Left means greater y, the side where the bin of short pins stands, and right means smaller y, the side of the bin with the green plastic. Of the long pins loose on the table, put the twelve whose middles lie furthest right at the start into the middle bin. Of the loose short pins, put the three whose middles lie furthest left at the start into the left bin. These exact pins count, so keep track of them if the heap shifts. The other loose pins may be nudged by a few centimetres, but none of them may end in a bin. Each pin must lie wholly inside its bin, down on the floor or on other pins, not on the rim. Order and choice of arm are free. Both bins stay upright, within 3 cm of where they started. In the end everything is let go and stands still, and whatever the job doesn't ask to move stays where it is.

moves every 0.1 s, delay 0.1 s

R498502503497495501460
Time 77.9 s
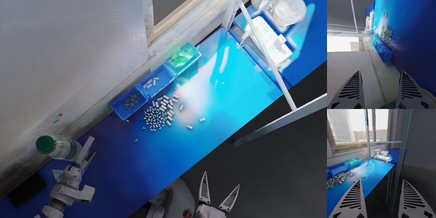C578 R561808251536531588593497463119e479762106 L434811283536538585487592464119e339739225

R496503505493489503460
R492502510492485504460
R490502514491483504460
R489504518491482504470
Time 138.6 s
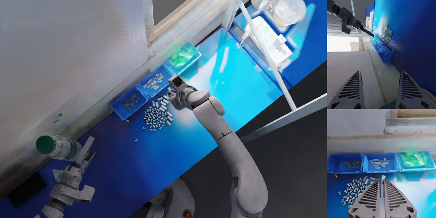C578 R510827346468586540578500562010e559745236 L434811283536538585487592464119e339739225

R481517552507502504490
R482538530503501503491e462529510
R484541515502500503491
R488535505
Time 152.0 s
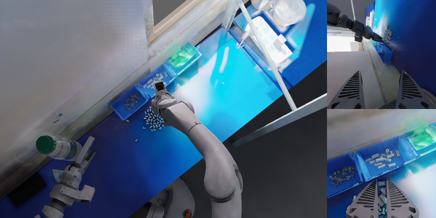C578 R500849341489591540596499529024e549735243 L434811283536538585487592464119e339739225

R505474494
R511452494502499500500
R515438493504498501500
R508444518505497501500e511481494
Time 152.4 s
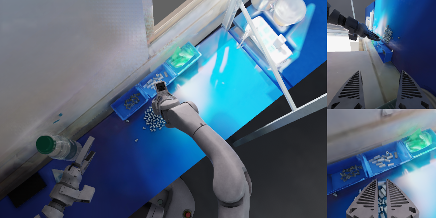C578 R501834338486590541595500532024e552728242 L434811283536538585487592464119e339739225

R500457541505497501500e486497508
R494499545504496501500
R487531542504496501500
R487545526503497501500
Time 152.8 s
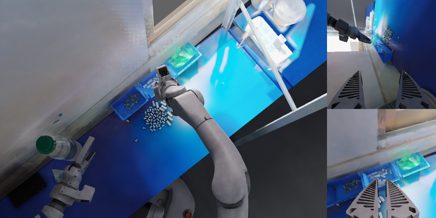C578 R500828356482586547593500536024e548729244 L434811283536538585487592464119e339739225

R489544515
R494533507
R496522504
R498511502e495513499
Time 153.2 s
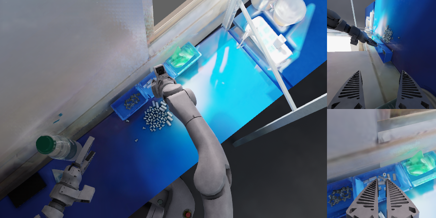C578 R497840360480586548593500538024e540739246 L434811283536538585487592464119e339739225

R500504501e499508499
R503504498
R504502499
R503501500
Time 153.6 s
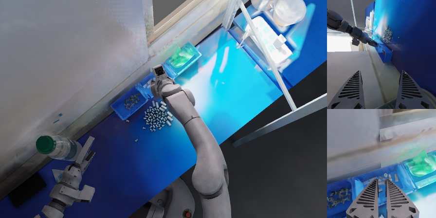C578 R496842361480585548593500538024e539742246 L434811283536538585487592464119e339739225

R503501500
hold
hold
hold
R501496499500500500514
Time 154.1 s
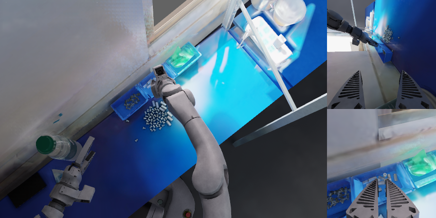C578 R497842361480585548593500538024e539741246 L434811283536538585487592464119e339739225

R501493499500500500513
R502478495500504500508
R504465491500507501500
R509466479498515501500
